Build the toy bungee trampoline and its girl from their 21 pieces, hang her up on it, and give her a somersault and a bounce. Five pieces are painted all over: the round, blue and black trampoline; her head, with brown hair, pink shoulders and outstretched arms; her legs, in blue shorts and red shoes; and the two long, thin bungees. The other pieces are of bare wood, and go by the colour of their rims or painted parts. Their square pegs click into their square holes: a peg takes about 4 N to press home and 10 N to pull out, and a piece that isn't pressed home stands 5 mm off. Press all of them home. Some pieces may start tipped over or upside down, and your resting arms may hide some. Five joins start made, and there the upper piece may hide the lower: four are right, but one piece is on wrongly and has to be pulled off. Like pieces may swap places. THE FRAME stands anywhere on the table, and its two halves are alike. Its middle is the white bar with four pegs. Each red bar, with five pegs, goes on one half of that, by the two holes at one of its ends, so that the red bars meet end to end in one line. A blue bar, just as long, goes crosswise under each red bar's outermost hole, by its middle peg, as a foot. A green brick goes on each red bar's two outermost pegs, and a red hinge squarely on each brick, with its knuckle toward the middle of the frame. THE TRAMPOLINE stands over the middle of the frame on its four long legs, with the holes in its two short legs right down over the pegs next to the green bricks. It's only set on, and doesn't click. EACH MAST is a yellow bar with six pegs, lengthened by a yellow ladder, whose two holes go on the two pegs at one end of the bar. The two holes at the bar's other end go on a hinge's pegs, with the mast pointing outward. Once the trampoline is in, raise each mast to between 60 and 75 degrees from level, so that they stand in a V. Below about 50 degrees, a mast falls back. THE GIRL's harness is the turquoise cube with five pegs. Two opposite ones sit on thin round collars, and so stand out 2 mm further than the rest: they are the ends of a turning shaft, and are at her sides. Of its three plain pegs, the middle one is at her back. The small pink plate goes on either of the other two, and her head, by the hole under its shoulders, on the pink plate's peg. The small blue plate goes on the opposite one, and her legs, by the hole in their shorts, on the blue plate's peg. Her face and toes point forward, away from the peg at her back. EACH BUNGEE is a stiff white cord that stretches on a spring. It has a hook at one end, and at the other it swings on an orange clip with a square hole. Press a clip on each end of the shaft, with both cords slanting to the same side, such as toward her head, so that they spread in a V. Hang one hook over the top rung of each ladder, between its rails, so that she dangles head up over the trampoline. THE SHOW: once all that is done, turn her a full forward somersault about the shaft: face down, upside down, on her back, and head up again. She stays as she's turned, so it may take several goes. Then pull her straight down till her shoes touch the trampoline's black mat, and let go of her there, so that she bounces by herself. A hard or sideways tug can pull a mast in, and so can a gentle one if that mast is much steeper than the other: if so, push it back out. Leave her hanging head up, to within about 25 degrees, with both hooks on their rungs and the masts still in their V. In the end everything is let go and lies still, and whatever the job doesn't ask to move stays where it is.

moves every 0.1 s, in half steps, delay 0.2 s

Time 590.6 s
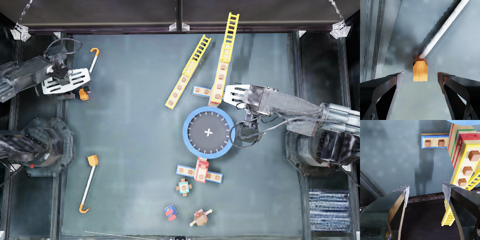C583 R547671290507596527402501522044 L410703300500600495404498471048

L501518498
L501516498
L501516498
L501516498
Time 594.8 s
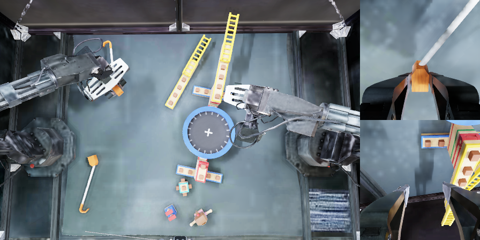C583 R547671290507596527402501522044 L446698300500600497428498430021

L574496472501478498490
L574500467501476498490
L572500466501476498490
L570500462501478498490
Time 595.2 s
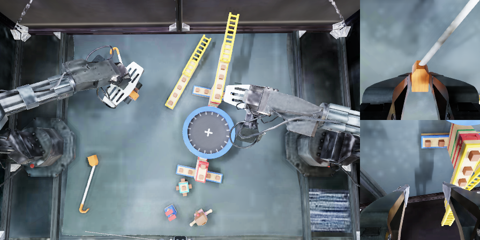C583 R547671290507596527402501522044 L459698296501600498441499419021

L569502459500478497490
L565502458500478497490
L563506454500478497490
L561508450498478499490
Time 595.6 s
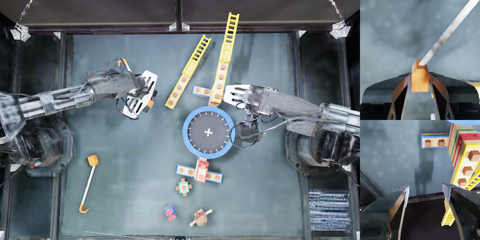C583 R547671290507596527402501522044 L471699289502600498454499411021

L561508450498480499490
L554514453500482497490
L542516459500484497490
L534514467500486497490
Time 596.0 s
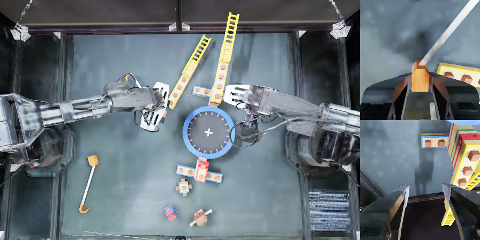C583 R547671290507596527402501522044 L482702280503600498467499405021

L527510473500490497490
L522508479500492497490
L516502485500494497490
L510504493
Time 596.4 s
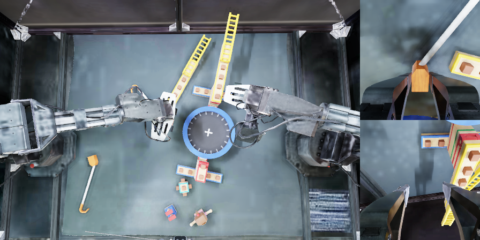C583 R547671290507596527402501522044 L488706274503600498475499403021

L506506499
L502506501
L502506501
L497510500
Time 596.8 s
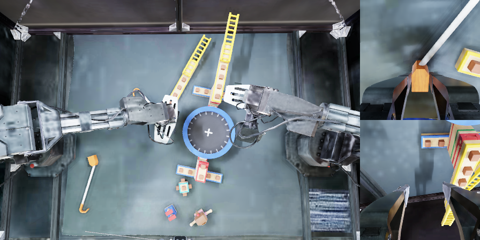C583 R547671290507596527402501522044 L489708273504600498477499403021

L496510499
L496506499
L493504500
L493504500
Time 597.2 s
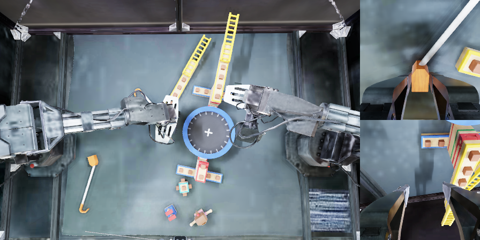C583 R547671290507596527402501522044 L490709273505600498477499403021

L491504499
L491504499
L491504499
L491504499
L491504499
L493504500
L493504500499500502515
L491504499499500502515
L493504500499500502512
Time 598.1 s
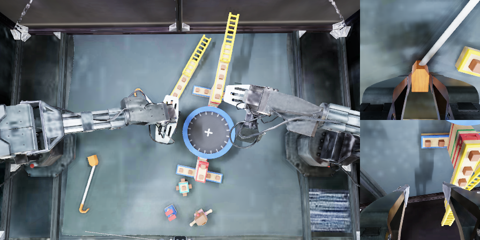C583 R547671290507596527402501522044 L490709273505600498477499403021

L493498500
L493498500
L493498500
L493498500
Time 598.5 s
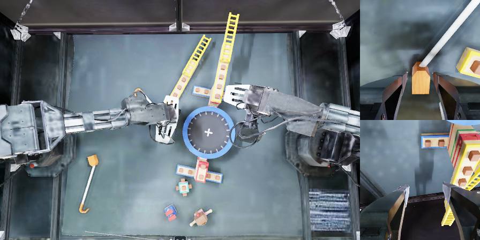C583 R547671290507596527402501522044 L490710273505600498477499403034

L492470501
L492442501
L483430475502506501500
L480430453502512501500
L477440436502516501500
L467454429500516503500
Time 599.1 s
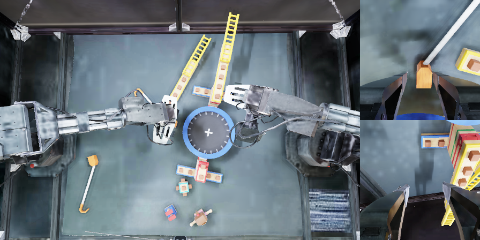C583 R547671290507596527402501522044 L488704271502600498475498403034

L459462431502518504500
L458464432502518504500
L452468433503518507500
L447472434503518507500
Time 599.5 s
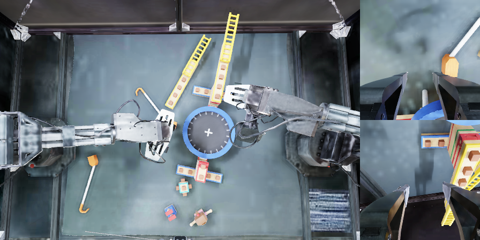C583 R547671290507596527402501522044 L483698258500600498465498406034

L445474436503520507500
L442474440504520505506
L436478441504520505506
L435480443504520505500
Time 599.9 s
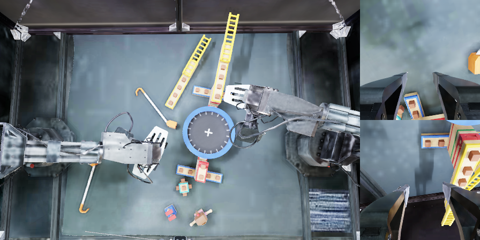C583 R547671290507596527402501522044 L475694246495600500454498411036

L432480448505520506500
L429482451505520506500
L427484454505520506500
L423486459505522506506
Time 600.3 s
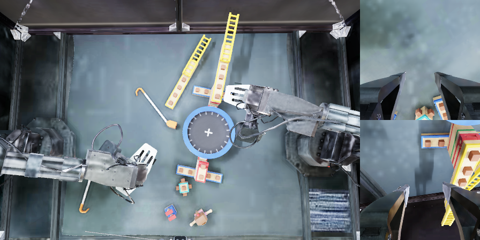C583 R547671290507596527402501522044 L465691236492600503443498418040

L421488462507524507506
L420490467507522507500
L417492472507524507500
L413494476507524507500
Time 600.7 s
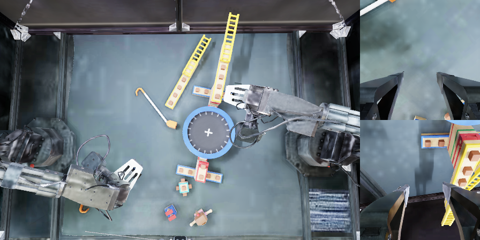C583 R547671290507596527402501522044 L453689228489599508433499426045

L414496482510524507500
L412498488510524507506
L410500494510526507506
L411502500511526505500
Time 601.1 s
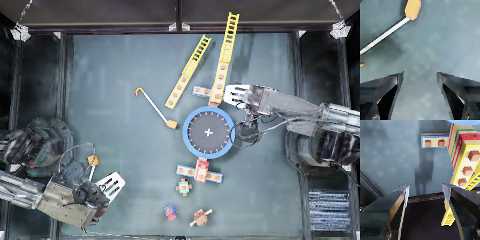C583 R547671290507596527402501522044 L439688222488598514422499437047

L411506507511528505500
L416510513511528505500
L423510518511524505500
L447508516509516504500
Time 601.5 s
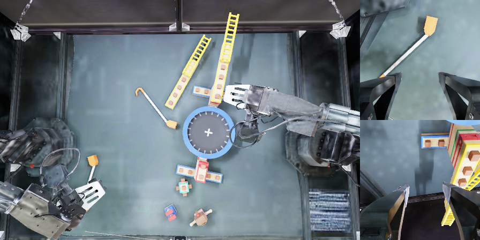C583 R547671290507596527402501522044 L426688221488597520414500449051

L457514518508512503500
L464518523508510503500
L466518523508512503500
L470516520506510502500
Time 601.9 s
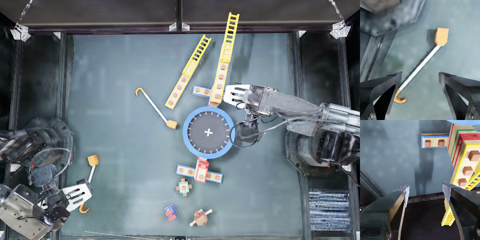C583 R547671290507596527402501522044 L416689223490596526408501460051

L474514518506508502500
L478512516506506502500
L479512515506506502500
L481512516506506502500
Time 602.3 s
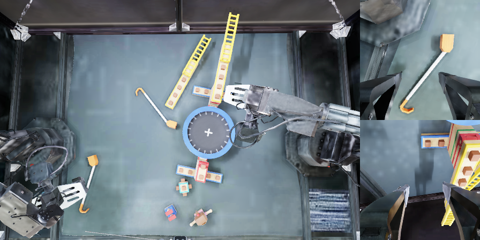C583 R547671290507596527402501522044 L412691225491596528406501466051

L479510515505506504500
L482510514505504504500
L488508513
L492506511
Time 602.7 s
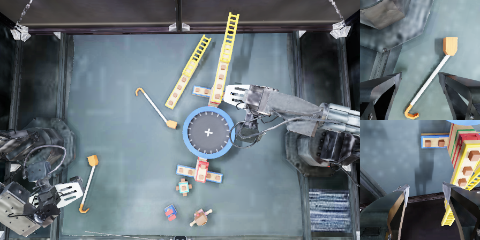C583 R547671290507596527402501522044 L410692226492595530405501469051

L493504510
L493504510
L493504510
L493506510
L493506510
L495504506
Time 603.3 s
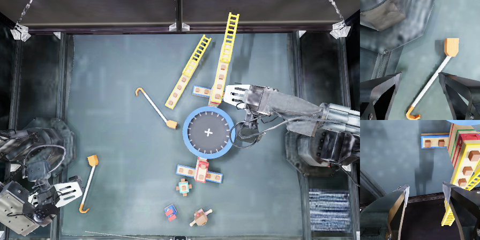C583 R547671290507596527402501522044 L409693226492595530405501470051

L495504506
L495502506
L496502505
L495504506
L495504506
L496502505
L496502505
L495504506
L495504506
L496502505
L496502505
L495504506
L495504506
L496502505
L496502505
L496502505
L495504506
L518512523
L543518539
L553520546
L548528552
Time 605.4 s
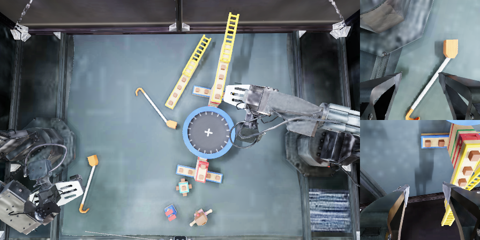C583 R547671290507596527402501522044 L410693228492595530404501471051

L541534552
L534534549
L521524535
L507526525
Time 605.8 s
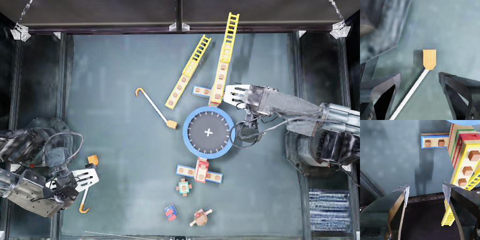C583 R547671290507596527402501522044 L418697235491595531405501470051

L499530519
L495532516
L496522512
L497518510
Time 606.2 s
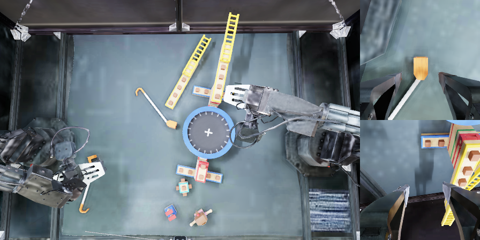C583 R547671290507596527402501522044 L421702239492595531405501470051

L496516512
L495518514
L496518512
L496518512
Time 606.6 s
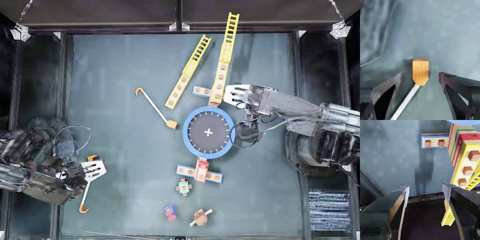C583 R547671290507596527402501522044 L421705240492595531405501470051

L496518512
L495512511
L497506508
L497502508
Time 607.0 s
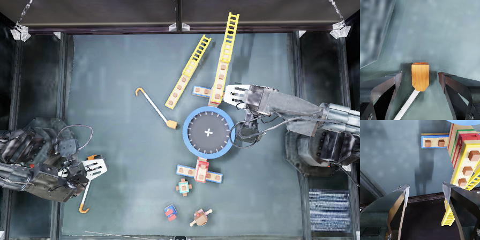C583 R547671290507596527402501522044 L421708241492595531404501471051

L497502508
L497502508
L495502506
L495502506
L495502506
L495502506
L498502506
L498502506
L498502503
hold
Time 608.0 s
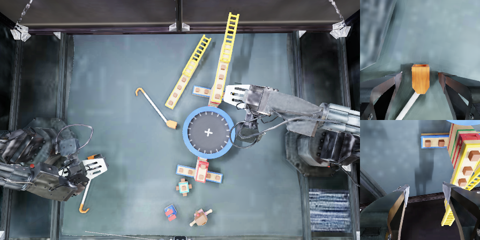C583 R547671290507596527402501522044 L420709242491595531404501470051

hold
L499500502500500500460
L499500502500500500460
L499500502500500500463
L499500502500500500479
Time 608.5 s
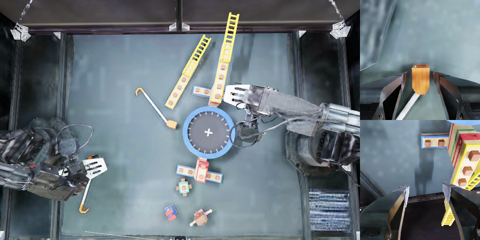C583 R547671290507596527402501522044 L420709242491595531405501470029

L499502502500500500479
L499502502500500500479
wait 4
L521474498497508500490
L543448492494518501490
L567446487493526500490
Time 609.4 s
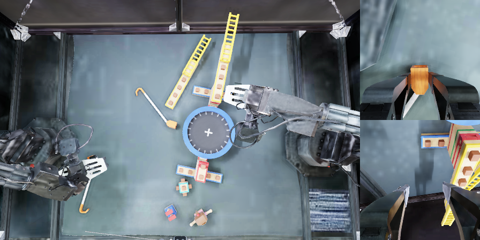C583 R547671290507596527402501522044 L420709242491595531404501471021

L581458484491530499490
L564476487493522500490
L567482492494524498490
L579482493492530497490
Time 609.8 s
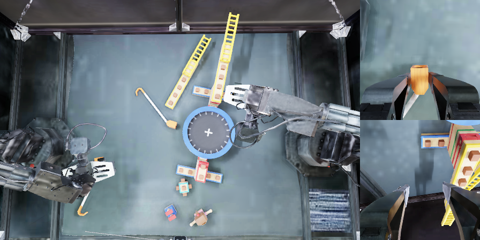C583 R547671290507596527402501522044 L430702241495596529401499486021

L569484493495524496490
L571484497495524496490
L580484499495530496490
L570486502496524495490
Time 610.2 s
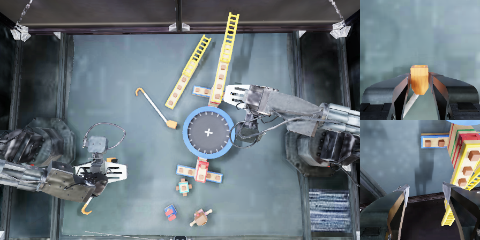C583 R547671290507596527402501522044 L440700240498596526400497502021

L574488507497524493490
L583488508497530493490
L573488509497524493490
L575490512497524493490
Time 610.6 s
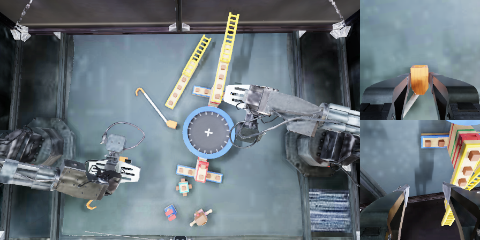C583 R547671290507596527402501522044 L450699241502597525401498516021

L583490516499528494490
L574490514500524493490
L575492520501524491490
L582492523501530491490
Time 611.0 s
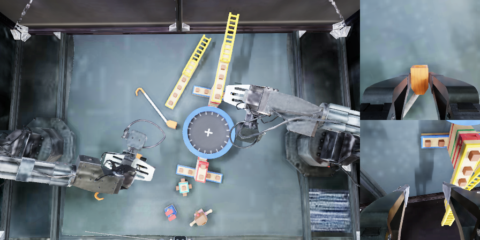C583 R547671290507596527402501522044 L463700244507597523406499534021

L575492522500526493490
L576494528503524492490
L581496532504528491490
L573494529504526491490
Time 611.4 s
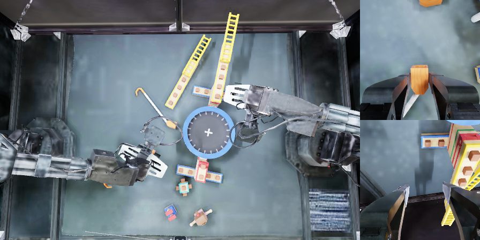C583 R547671290507596527402501522044 L472701248511597523412499547021

L566500528503522492490
L560504524503518492490
L554506522503516492490
L549500518501514491490
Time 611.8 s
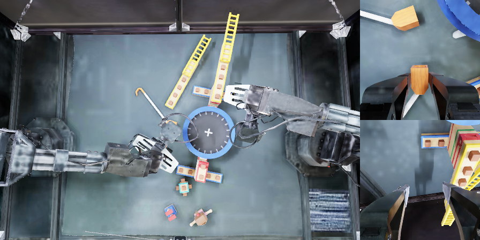C583 R547671290507596527402501522044 L483704253516596523420498560021

L543496516503512492490
L535490510501508491490
L524492505500506493490
L522494501500504493490
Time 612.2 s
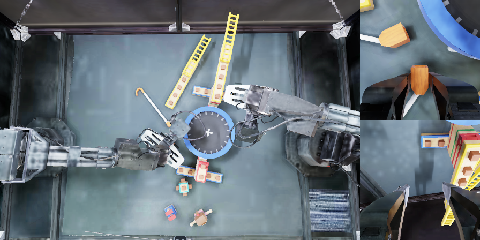C583 R547671290507596527402501522044 L488708256518596523424498565021

L518496499500504493490
L517496500500502493490
L513502499
L510506500
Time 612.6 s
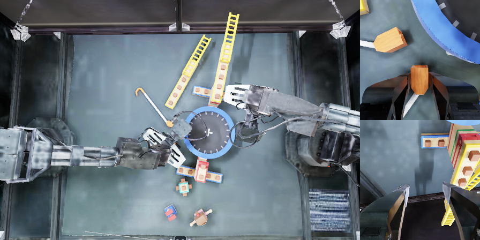C583 R547671290507596527402501522044 L489709257519595523426498567021

L508504499
L506502499
L504502498
L507502497
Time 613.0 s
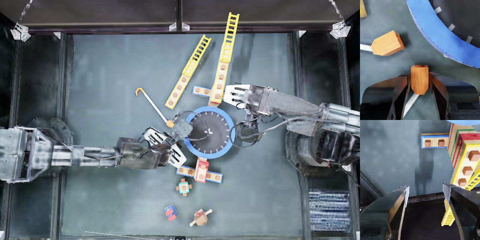C583 R547671290507596527402501522044 L490709257521595524426500568021

L507502497
L504502498
L504502498
L504502498
L505500496
L503500500500500500490
L497500500
hold
hold
L499502502502500501515
L499502502502500501515
L500500500500500500512
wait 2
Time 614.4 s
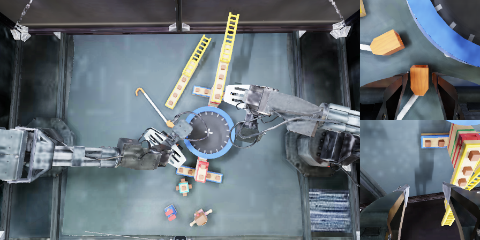C583 R547671290507596527402501522044 L490710257521595524427499568033

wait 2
L495470494
L488444489
L500404480497498500500
L514374473494500498500
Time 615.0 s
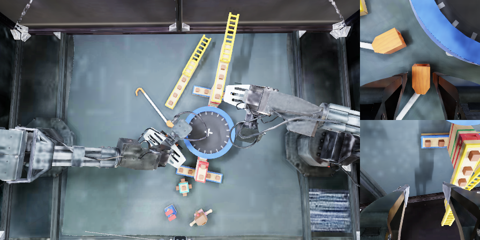C583 R547671290507596527402501522044 L489709257519595525426497567034

L534366453489498502500
L545370439483496503500
L546384417477500511506
L545402404474502516506
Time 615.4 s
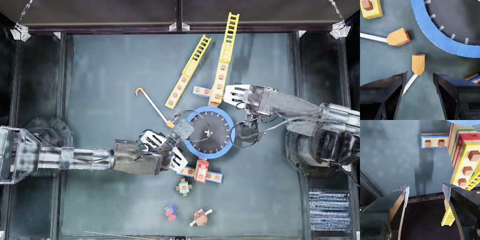C583 R547671290507596527402501522044 L489696255514596523424496565035

L536422403474506516509
L529436405474510516506
L523448420477510511500
L519454420477512511505
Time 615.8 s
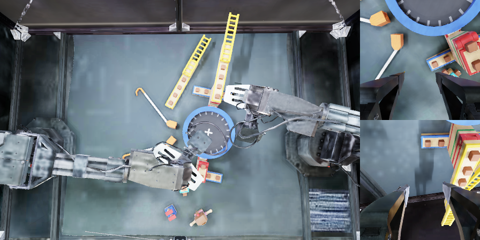C583 R547671290507596527402501522044 L495681239500600508424495565044

L515458415475516514505
L509462430480514510500
L506470428480518510506
L505474422478520514506
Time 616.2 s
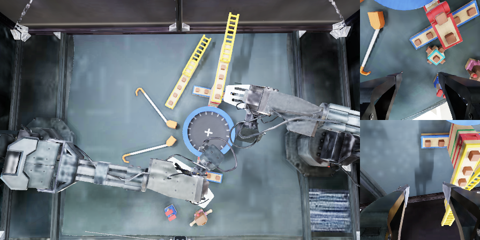C583 R547671290507596527402501522044 L497678227488599495428495569050

L496484413475526517508
L489492413475528517505
L489510420475528514500
L488520432478524514500
